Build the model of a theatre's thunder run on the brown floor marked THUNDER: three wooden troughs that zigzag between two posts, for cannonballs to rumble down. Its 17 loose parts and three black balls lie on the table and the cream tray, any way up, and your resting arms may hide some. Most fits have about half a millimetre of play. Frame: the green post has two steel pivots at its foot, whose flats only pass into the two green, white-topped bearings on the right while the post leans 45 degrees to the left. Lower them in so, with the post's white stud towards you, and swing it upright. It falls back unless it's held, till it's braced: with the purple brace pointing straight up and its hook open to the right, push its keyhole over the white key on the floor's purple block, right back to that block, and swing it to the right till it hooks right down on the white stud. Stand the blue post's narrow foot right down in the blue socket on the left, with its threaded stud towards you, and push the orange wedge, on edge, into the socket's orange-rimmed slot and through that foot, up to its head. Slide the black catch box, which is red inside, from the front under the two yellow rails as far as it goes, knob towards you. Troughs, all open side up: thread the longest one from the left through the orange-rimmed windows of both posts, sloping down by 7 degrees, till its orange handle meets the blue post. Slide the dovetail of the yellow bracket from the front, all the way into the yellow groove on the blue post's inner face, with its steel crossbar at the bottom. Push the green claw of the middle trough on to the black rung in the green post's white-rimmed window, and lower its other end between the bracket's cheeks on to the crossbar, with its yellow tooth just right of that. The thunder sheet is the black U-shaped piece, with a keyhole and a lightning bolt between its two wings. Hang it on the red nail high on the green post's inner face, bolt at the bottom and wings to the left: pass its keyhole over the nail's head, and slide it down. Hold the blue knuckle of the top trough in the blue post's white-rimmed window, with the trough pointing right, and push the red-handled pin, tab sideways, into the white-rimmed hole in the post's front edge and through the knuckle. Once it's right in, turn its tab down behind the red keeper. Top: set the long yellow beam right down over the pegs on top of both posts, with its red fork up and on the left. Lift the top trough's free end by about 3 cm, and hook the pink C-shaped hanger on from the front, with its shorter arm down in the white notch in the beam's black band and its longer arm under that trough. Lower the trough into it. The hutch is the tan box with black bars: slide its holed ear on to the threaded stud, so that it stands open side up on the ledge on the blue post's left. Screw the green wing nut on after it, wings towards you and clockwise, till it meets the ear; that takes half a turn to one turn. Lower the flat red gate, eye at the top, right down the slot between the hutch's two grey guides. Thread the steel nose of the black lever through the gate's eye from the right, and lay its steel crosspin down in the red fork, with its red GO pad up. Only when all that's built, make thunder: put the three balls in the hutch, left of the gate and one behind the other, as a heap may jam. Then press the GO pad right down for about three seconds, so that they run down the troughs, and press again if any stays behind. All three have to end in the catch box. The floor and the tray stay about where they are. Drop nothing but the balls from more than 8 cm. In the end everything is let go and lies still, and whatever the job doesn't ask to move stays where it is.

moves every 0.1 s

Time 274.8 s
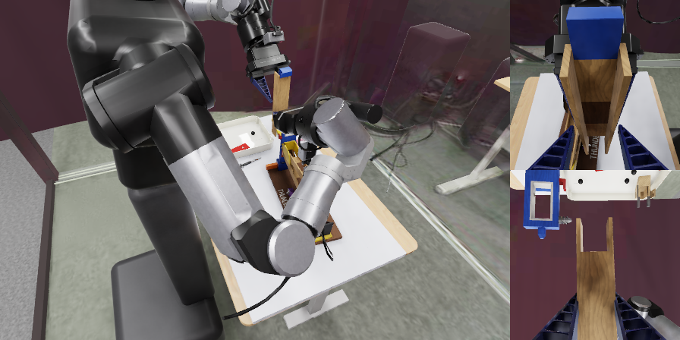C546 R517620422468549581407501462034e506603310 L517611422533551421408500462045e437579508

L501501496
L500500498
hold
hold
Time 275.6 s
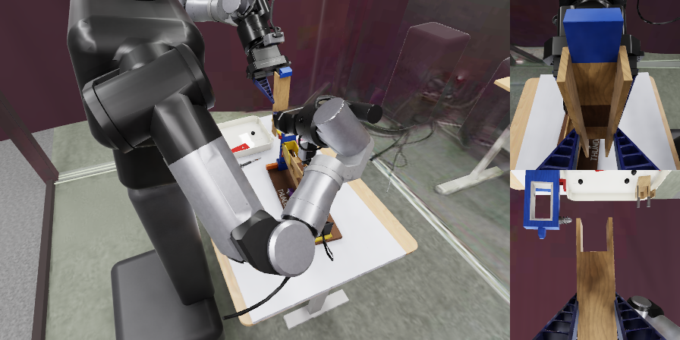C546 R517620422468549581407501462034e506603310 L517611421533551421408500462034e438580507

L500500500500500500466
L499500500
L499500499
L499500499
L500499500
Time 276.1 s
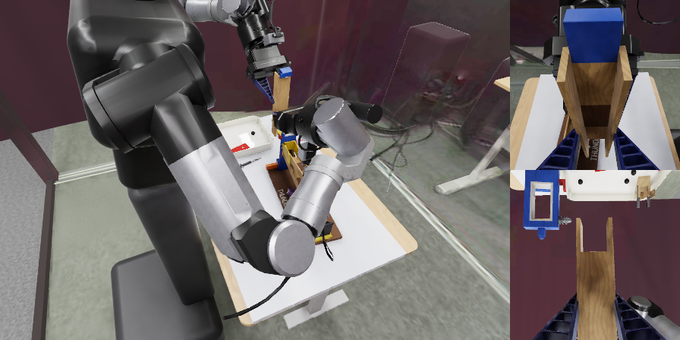C546 R517620422467549581407501462034e506603310 L517611421533551421408500462034e438580507

hold
R500500500500500501514
R500500500500500501509
R500500500500500500508
hold
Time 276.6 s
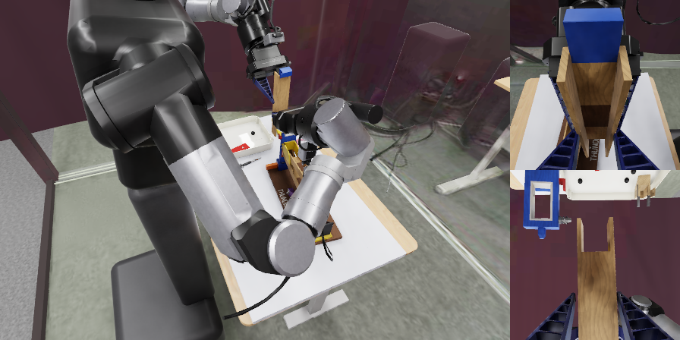C546 R517620422467549581407500462043e506602310 L517611421533551421408500462034e438580507

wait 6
R501499497
R502497494
R505493487
R507490482
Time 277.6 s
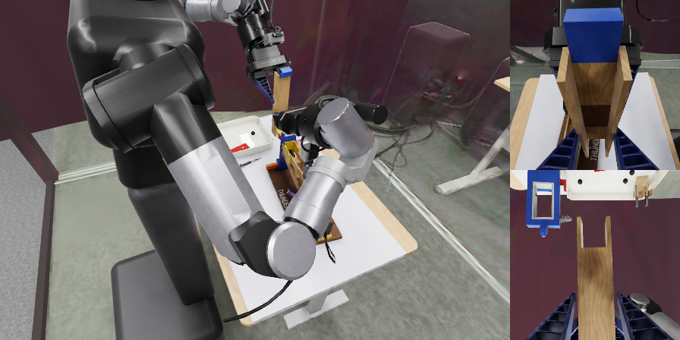C546 R518618418467549581407500462043e505601308 L517611421533551421408500462034e438580508

R506497478499499497500
R502504475498498494500
R495516475497496491500 L500501500500499502490
R491524477497495489500 L501502500499498503490
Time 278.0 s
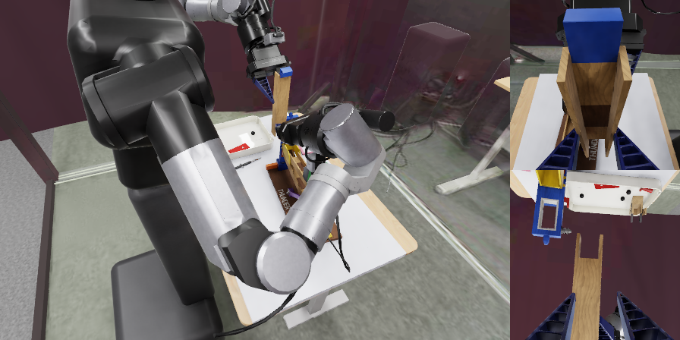C546 R518622409470555578410509458043e503598302 L517611421533551421408499461034e438579508

R493518485497496493500 L501502500
R492518485497495492500 L502505501498497506490
R490525482496493487500 L503507501497494511490
R491520486496496492500 L503505500498495508490
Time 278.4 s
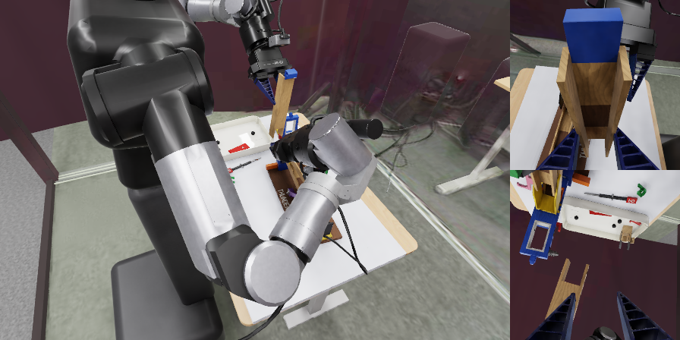C546 R515630402472563573415519451043e498597297 L518612421532552421411489456034e439579507

R490518487496495492500 L503505500497495509490
R490523483495492487500 L504507500495492514490
R487525482494490486500 L505509501495491516490
R487523483494490487500 L504509500496491515490
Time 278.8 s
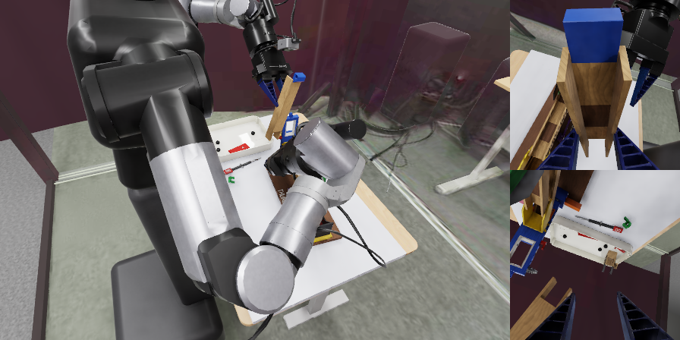C546 R512639395477573564426530440043e496596294 L520615422531554422421469447034e441580507

R486522485494489487500 L504508500496491515490
R486521487494489487500 L504508500495491515490
R486520490494489488500e496503500 L505508499495490516490
R486520492494489489500e498505503 L504508499496490516490
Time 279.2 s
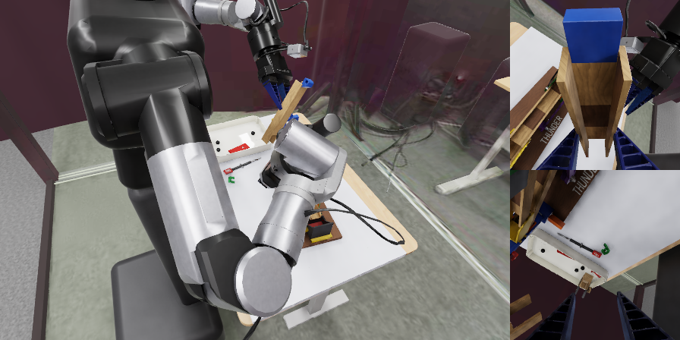C546 R507648390483582554442536427043e494595293 L521618422530556423438449440034e444580506

R485519496493488489500 L504507499496491515490
R484519498493487489500 L504507499496490515490
R484519503493487490500 L504507498496490515490
R483520504493487490500 L505507498496490515490
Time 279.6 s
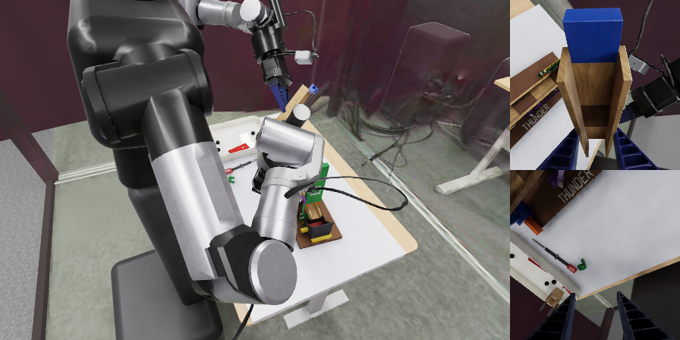C546 R502657389489590542462535414043e496598297 L523621421529558424461434435034e447579505

R484518507493488491500 L505507499495490515490
R484518508494489493500 L504506499496490515490
R488513507496492495500 L503506499496490515490
R491509504497494497500 L503506498496490515490
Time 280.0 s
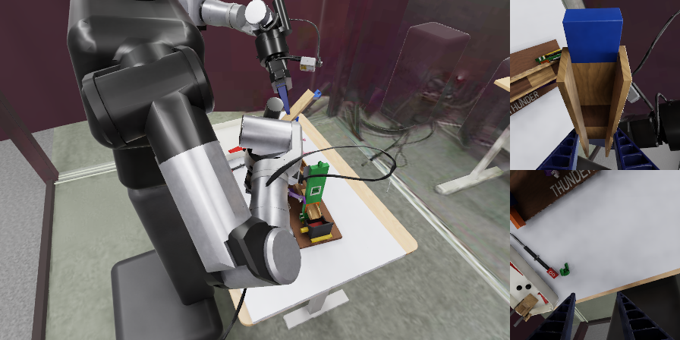C546 R497663392493594534477531408043e498603304 L525623421528559424487425436034e450579504

R496504502498497499500 L503507498496490515490
R499502501 L504506497496490515490
L504506498496489515490
L503507498496490515490
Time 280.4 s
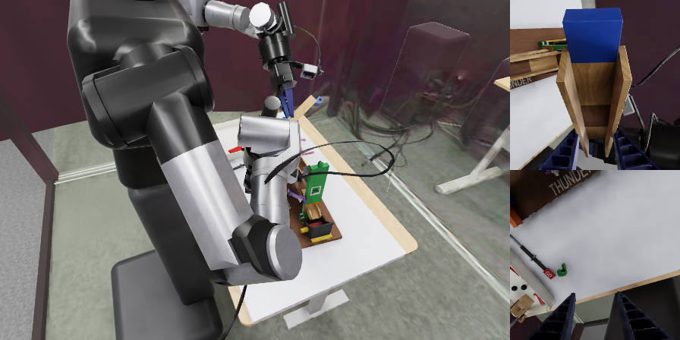C546 R497664392493594532479530407043e499604305 L526626421526561425514421440034e452579503

L504506498496490515490
L504506498497489515490
L504506498497489514490
L504507497497489514490
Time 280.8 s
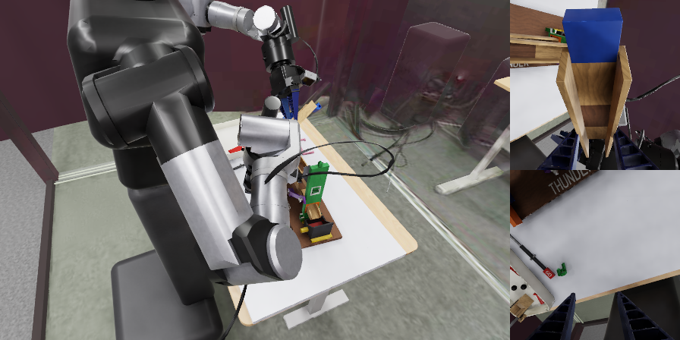C546 R497664392493594532479530407043e499604305 L528628420525563427540424448034e455579502

L504507498497489515490
L504506498496489514490
L504506498496489514490
L504507498497489515490
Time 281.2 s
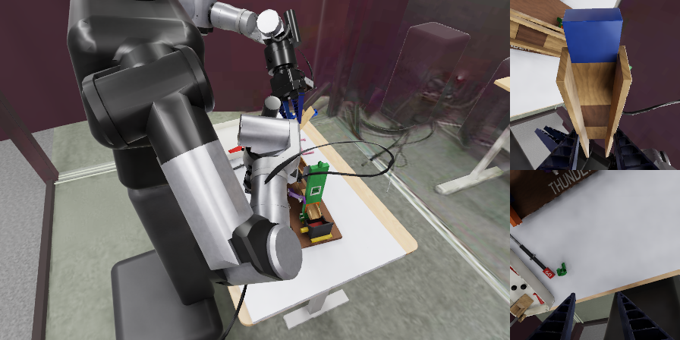C546 R497664392493594532479530407043e499604305 L529631420523565427563433461034e457579501

L504507498497489514490
L503507498497489514490
L504507498497488514490
L505507499497488514490
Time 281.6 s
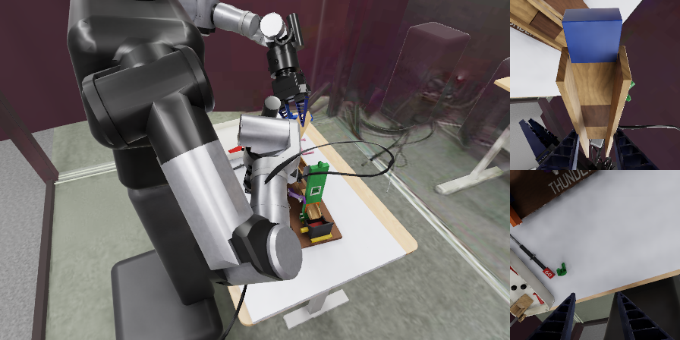C546 R497664392493594532479530407043e499604305 L531634420522567429582447476034e459579500

L504508499497489514490
L504508499497489514490
L504508499497488514490
L504509500497488514490
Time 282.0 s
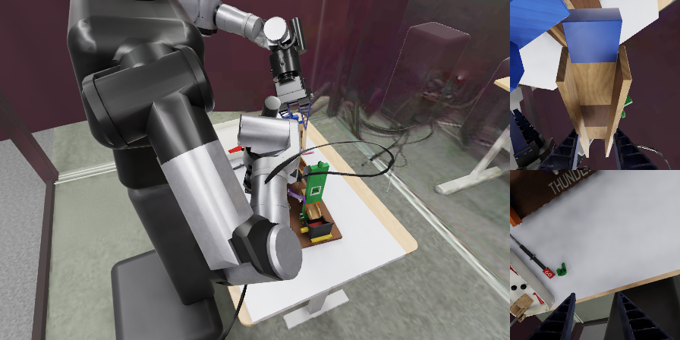C546 R497664392493594532479530407043e499604305 L533637420521568430593465494034e461579499

L504509499498488514490
L505509500498488514490
L504508500498489513490
L504508500498490512490
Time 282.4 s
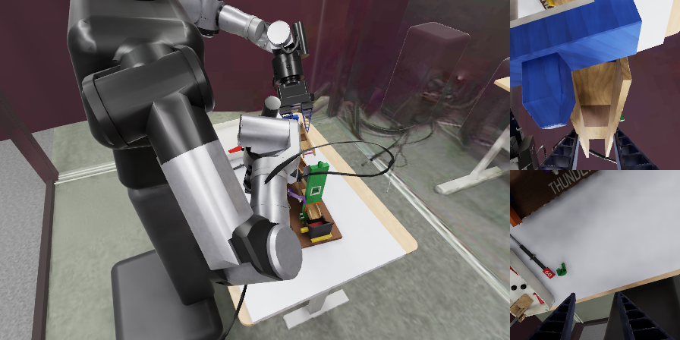C546 R497664392493594532479530407043e499604305 L534640420519570431598484511034e463579497

L503506499498493508490e502506496
L502506500498494507490e501506496
L502507501499493508490
L502507500499493508490
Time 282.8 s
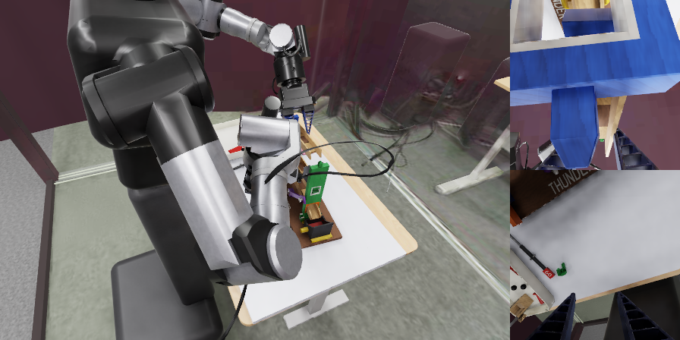C546 R497664392493594532479530407043e499604305 L536643421518571432598496521034e464580496

L502504499499495505490
L501504500499496504490
L500502499499498503490
hold
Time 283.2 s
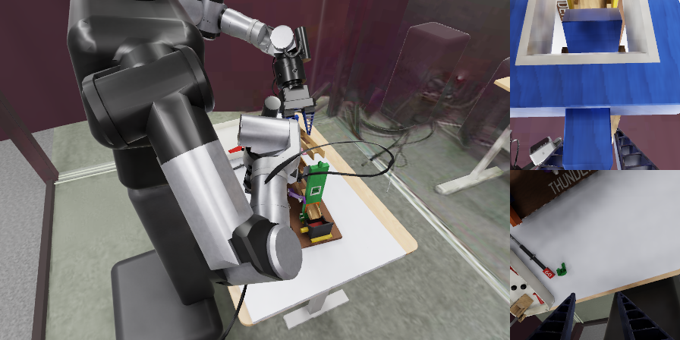C546 R497664392493594532479530407043e499604305 L536644421518571432597500526034e464580496

hold
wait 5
L500501501501500500490
L500502502502500500490
L499503503504501500490
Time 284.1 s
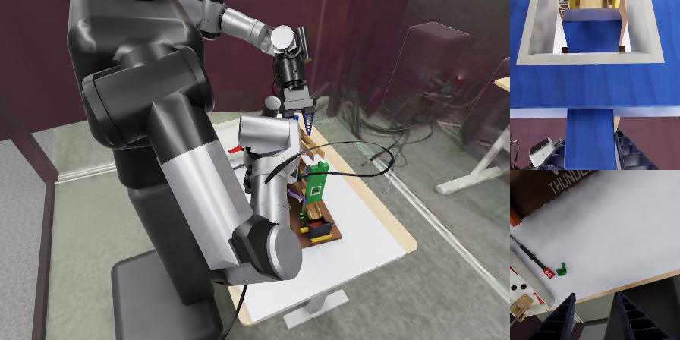C546 R497664392493594532479530407043e499604305 L536644421517572433597501526034e465580495

L498503504504501501490
L498503505503501501490
L499503507
L499503507503500500490
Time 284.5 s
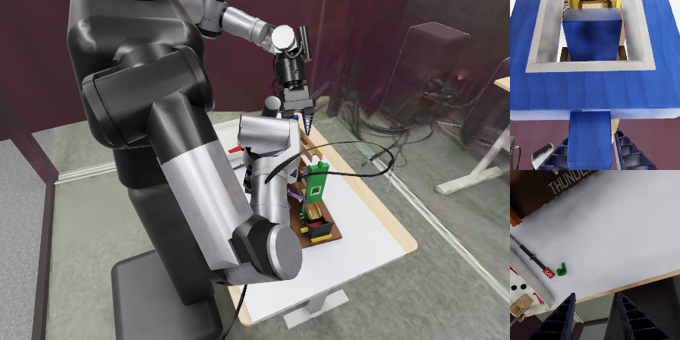C546 R497664392493594532479530407043e499604305 L535645422516575435597501525034e466579495

L499503507503499500490
L499502504
L499502504502500500490
L499501503
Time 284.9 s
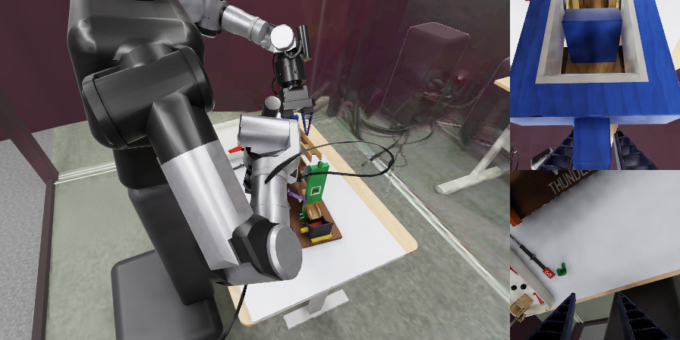C546 R497664392493594532479530407043e499604305 L535646424516576437597501525034e465578496

L500500502
hold
L499501502
L499501502
L500501502
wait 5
L499503502
L499504502502500501490
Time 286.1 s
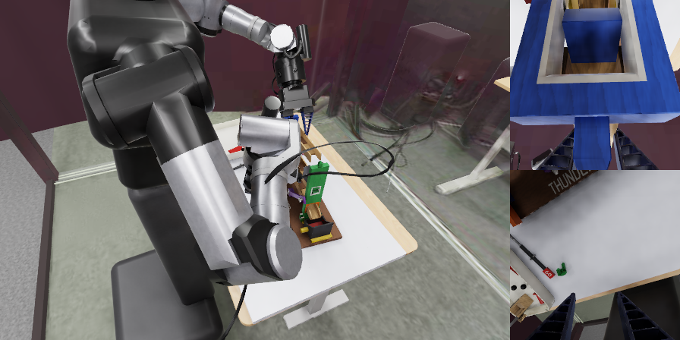C546 R497664392493594532479530407043e499604305 L535646424516577438597501525034e466578496

L499506502504499501490
L500506500505500501490
L500505498505501501490
L500505497505500502490
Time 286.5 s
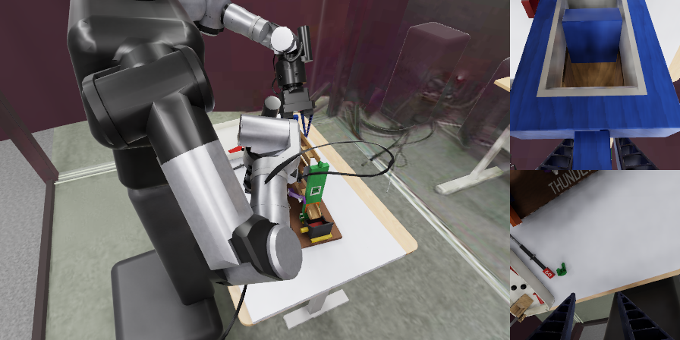C546 R497664392493594532479530407043e499604305 L535649425514582444597501526034e468576495

L500506498505500502490
L499506497505501501490
L500506498506501501490
L500505497505501501490
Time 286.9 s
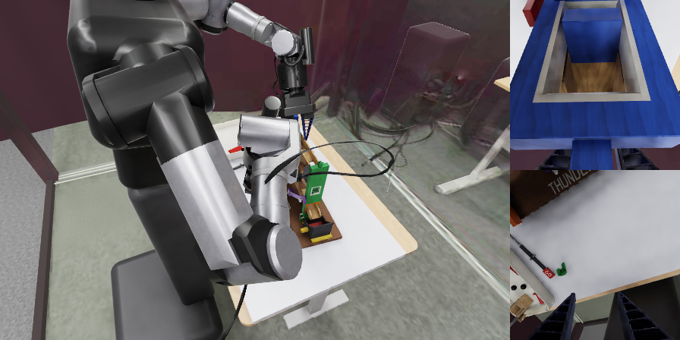C546 R497664392493594532479530407043e499604305 L535652425513586451597501526034e471575493

L500505497505500501490
L500506498505500502490
L499506497505501502490
L500506498505500501490
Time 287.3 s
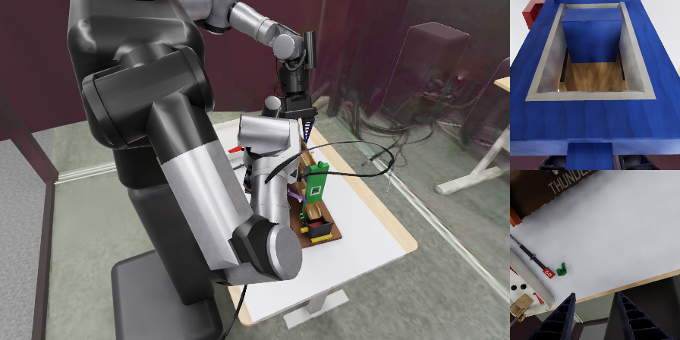C546 R497664392493594532479530407043e499604305 L535654424511590457597501526034e474574490

L500506498505500501490
L499506497505501502490
L500505497504501501490
L500505499503500501490
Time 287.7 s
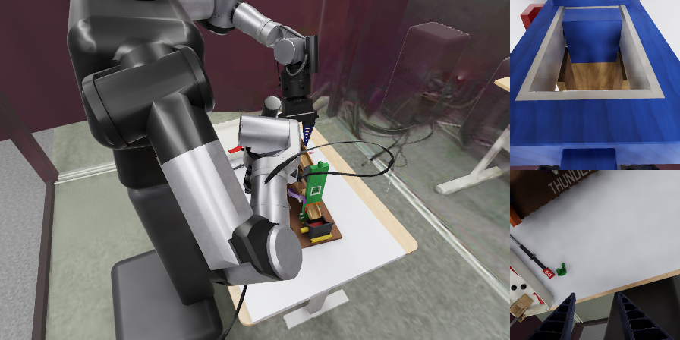C546 R497664392493594532479530407043e499604305 L535656424509592463597501526034e476573488

L500503499
hold
hold
hold
L499501499500500500514
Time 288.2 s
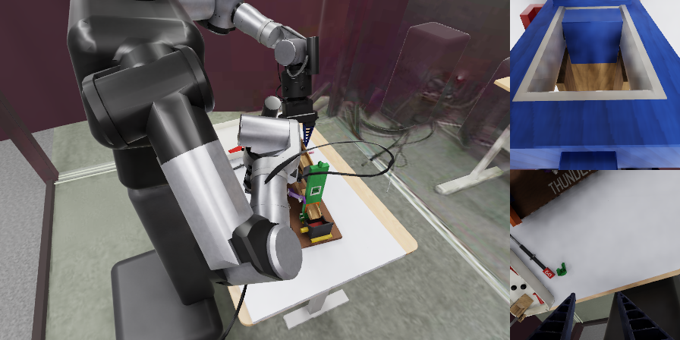C546 R497664392493594532479530407043e499604305 L535657424509593464597501526034e477573487

L499500499500500500508
L499500499500500500507
hold
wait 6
L500497502
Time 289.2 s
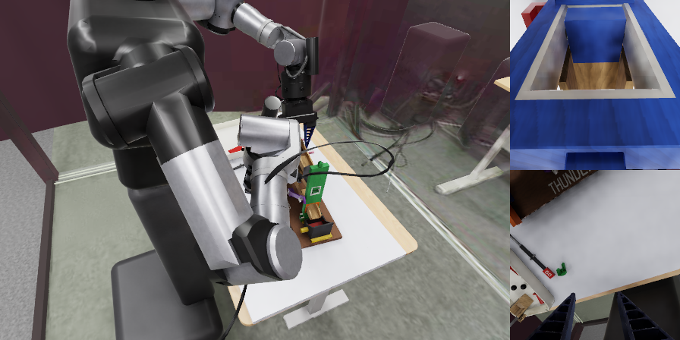C546 R497664392493594532479530407043e499604305 L535657424509593464597501526042e477573488

L500493503
L499485506
L497478508
L490474513501501499500
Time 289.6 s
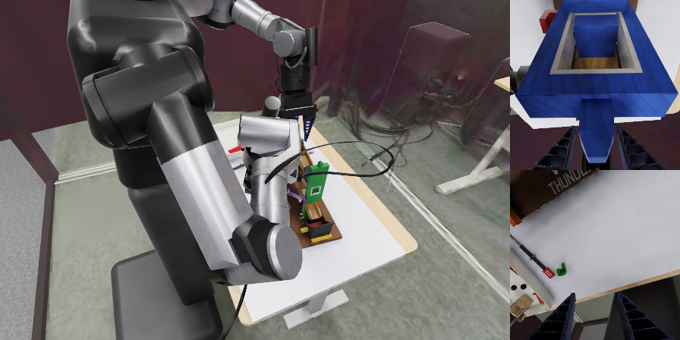C546 R497664392493594532479530407043e499604305 L534651427509593464597501526042e475569491

L484472516501502499500
L488483510
L497494502
hold
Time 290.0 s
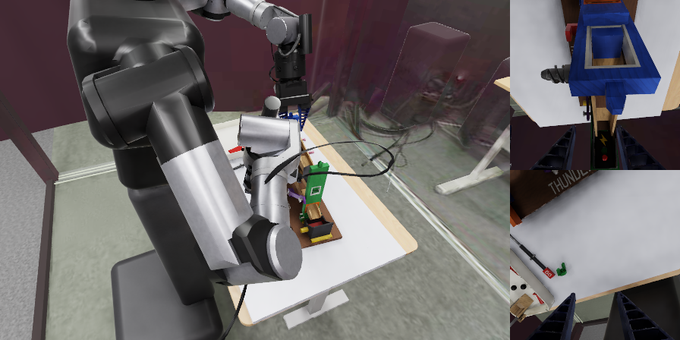C546 R497664392493594532479530407043e499604305 L530645430509593465597500525042e471565495

hold
L489494508501503499486
L477488516502506498486
L473486520502506498492
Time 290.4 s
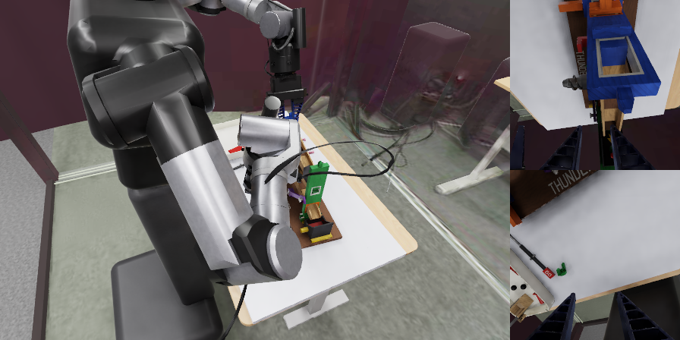C546 R497664392493594532479530407043e499604305 L525642435509594466598497520029e467562499

L471491518503508497500
L470495519504510496500
L471498518504510497500
L472501518505511497500
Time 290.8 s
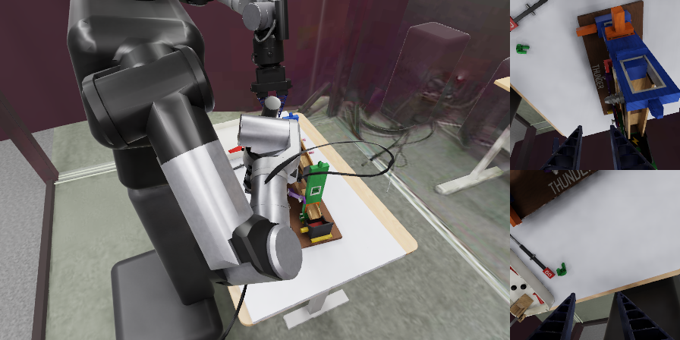C546 R497664392493594532479530407043e499604305 L514640443510595470599491505029e457558506

L471504519506513496500
L475505515504510497500
L475508514504511497500
L472511517506515496500
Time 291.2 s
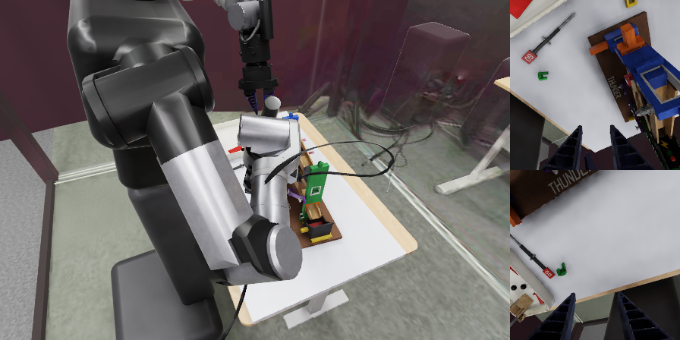C546 R497664392493594532479530407043e499604305 L504642450511596476598485486029e449555509

L479508512504510498500
L479509510504510498500
L475513514507515496500
L469518516508517497500
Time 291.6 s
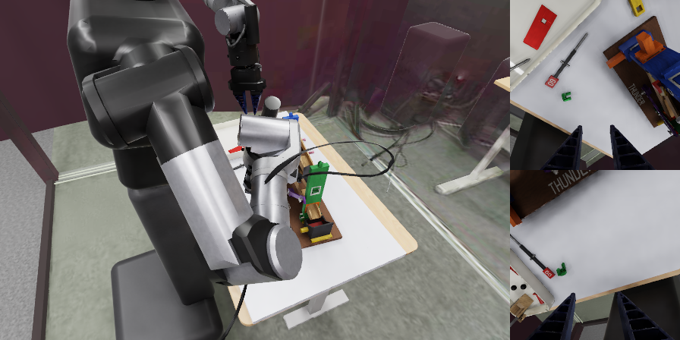C546 R497664392493594532479530407043e499604305 L495646456513598482592482466029e442554511

L470518514507517497500
L471519513507517498500
L471519512507517498500
L472520511507517498500
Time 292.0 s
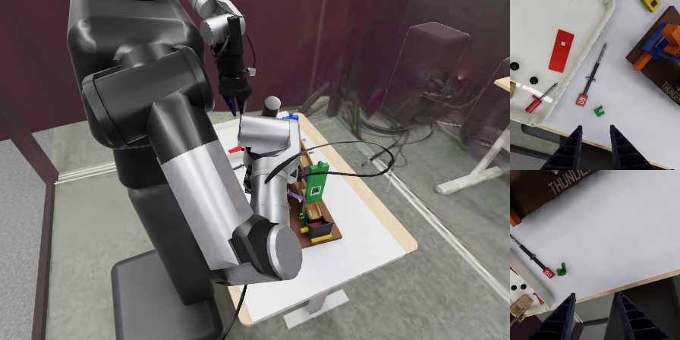C546 R497664392493594532479530407043e499604305 L485654462514599490580483442029e436554512

L471521511507517499500
L472521509507517499500
L472522508508517500500
L471523506508517500500
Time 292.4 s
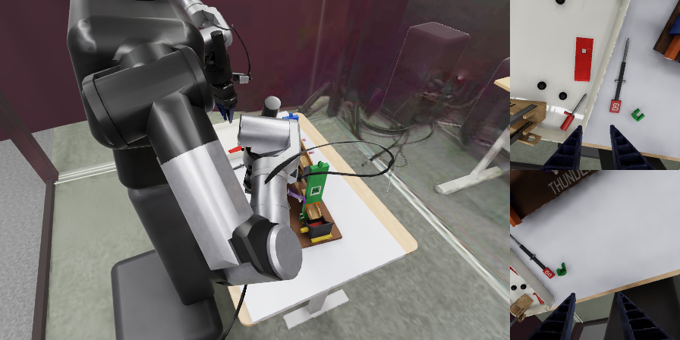C546 R497664392493594532479530407043e499604305 L475662467516599499562489422029e432557513

L472524505507518500500
L471524503507517502500
L471525502508517502500
L471526499508517502500
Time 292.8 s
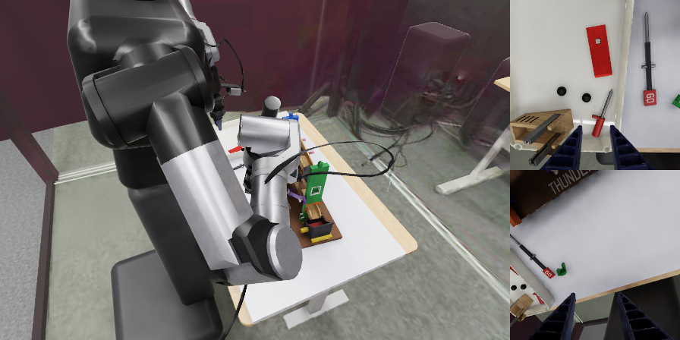C546 R497664392493594532479530407043e499604305 L466672469517598507540499408029e432564512

L470527497507517502500
L471527493507516502500
L472526492507514503500
L478520491504510503500
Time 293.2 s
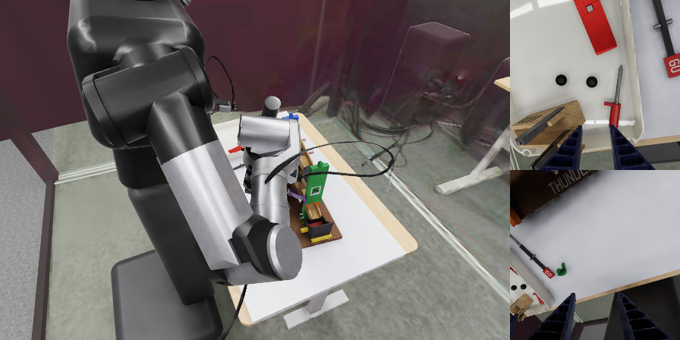C546 R497664392493594532479530407043e499604305 L456682467517598512519509402029e432575510

L483515491503507502500e490525492
L486512490503506501500e488525492
L488511488502504501500
L491509491502503501500
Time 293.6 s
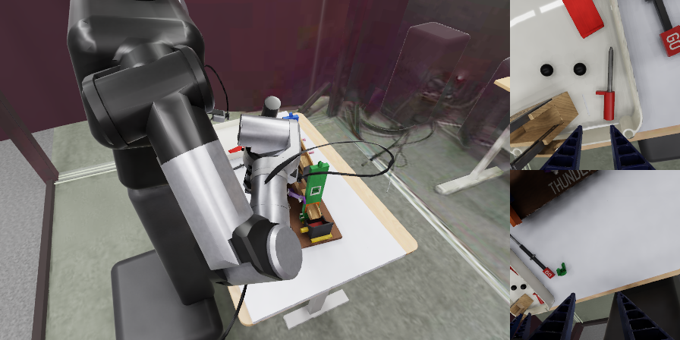C546 R497664392493594532479530407043e499604305 L451686463517597515511513401029e429584507

L491508493502503501500
L493506496
L494504496e490508496
L495504495501501500500e489509496
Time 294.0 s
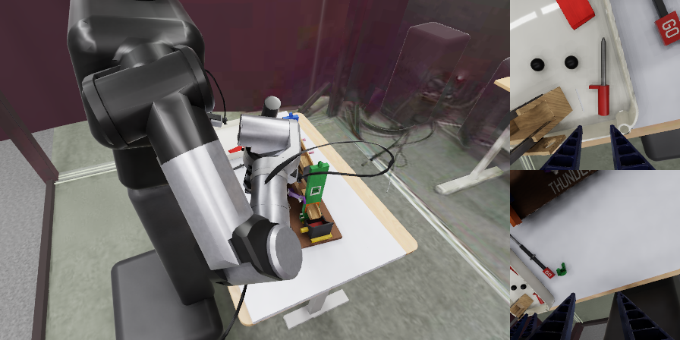C546 R497664392493594532479530407043e499604305 L449688461517597516508515401029e428587505

L496504494
L496504494500501501500
L496503496
L496502498
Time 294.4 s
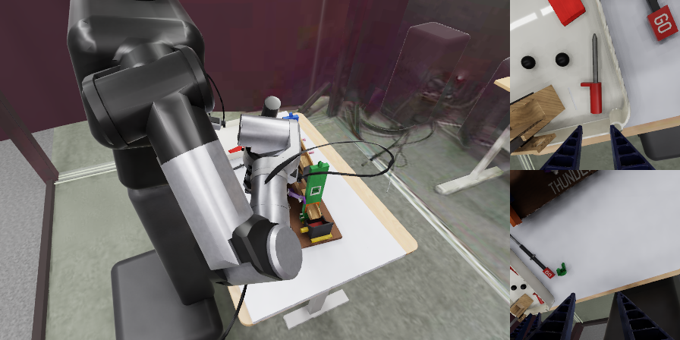C546 R497664392493594532479530407043e499604305 L448689459517597516507515401029e427590504

L497501499
hold
hold
hold
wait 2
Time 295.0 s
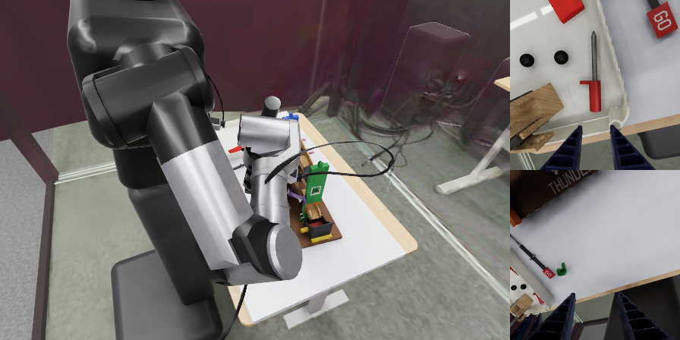C546 R497664392493594532479530407043e499604305 L448689459517597516507515401029e427590503

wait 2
L501508502
L502514503
L502515503
L502512502
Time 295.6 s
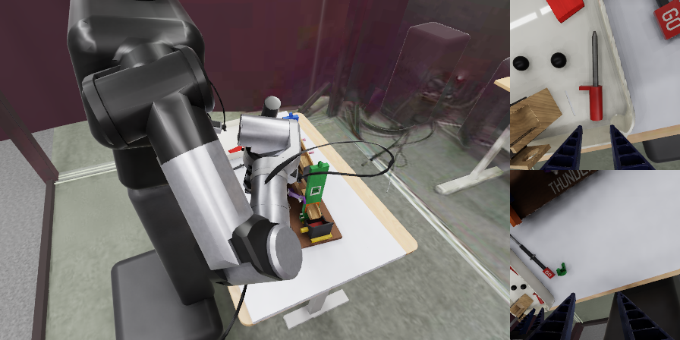C546 R497664392493594532479530407043e499604305 L449694460516597516507515401029e427592503

L502510502
L501508501e495504497
L501507501e494504497
L502506500
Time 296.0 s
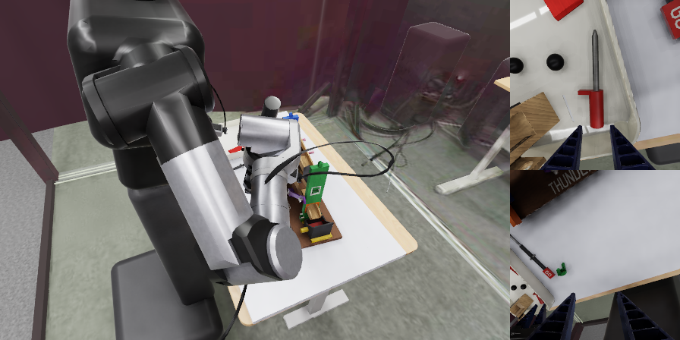C546 R497664392493594532479530407043e499604305 L449698460516597516507515401029e426593502

L503506501
L502506500
L501504500
L500502499
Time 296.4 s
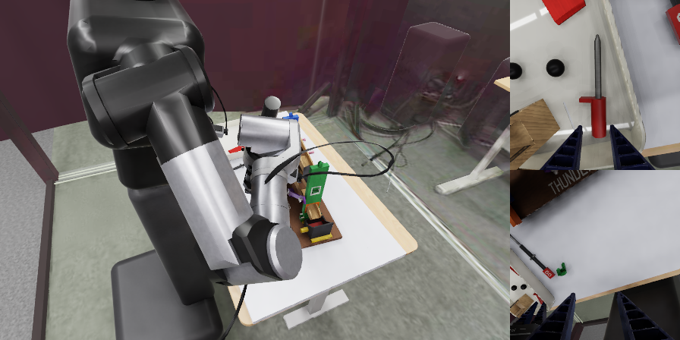C546 R497664392493594532479530407043e499604305 L450699461517597517507516401029e427594501

hold
hold
L499500498
L499500498
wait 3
L500500499500500500471
L500500499500500500471
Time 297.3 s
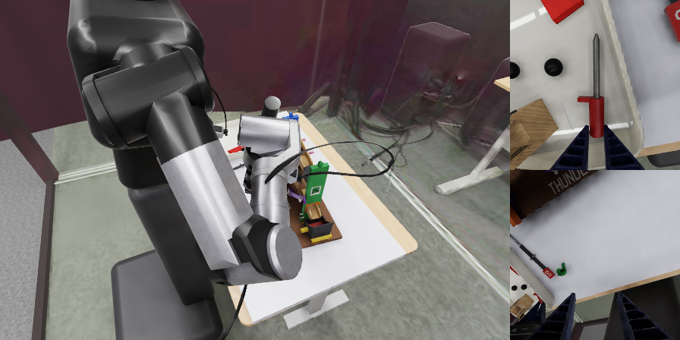C546 R497664392493594532479530407043e499604305 L449700460516597516507515401015e426594501

L501499500500500500484
L501499501500500500486
L501500501500500500486
L501500502500500500486
L501500502
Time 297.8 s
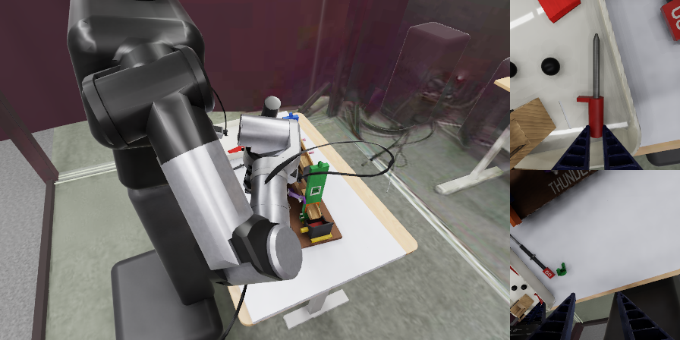C546 R497664392493594532479530407043e499604305 L449700460516597515507515401014e427594501

L501499503
L501499503
L502499503
L502500503
L502500503
L502499503
L502499503
L502499503
L502500503
L502500503
L502499502
L502499502
L502500502
L502500502
L502500502
L502500502
L502500502
L502499502
hold
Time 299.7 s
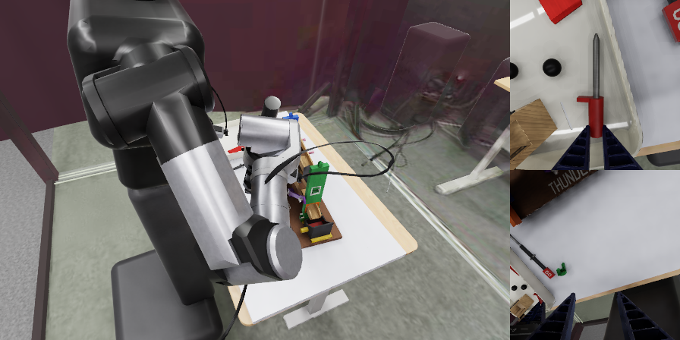C546 R497664392493594532479530407043e499604305 L449699460516597516507515401014e427594501

hold
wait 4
R503498502500498499500 L500497500
R505496504501496499500 L500493500
R511493509501491497500 L501485499
